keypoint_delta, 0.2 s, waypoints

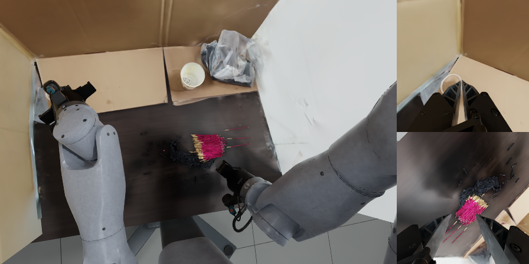R 213 638 -33, -20 91 36, -76 -38 53, 49. L -245 637 179, -49 67 56, 75 -1 66, 2. Camera 713, 21 97 11, 98 -21 0

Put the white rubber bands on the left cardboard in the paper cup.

R500500500504502498497498502 L533491508504502501511504507
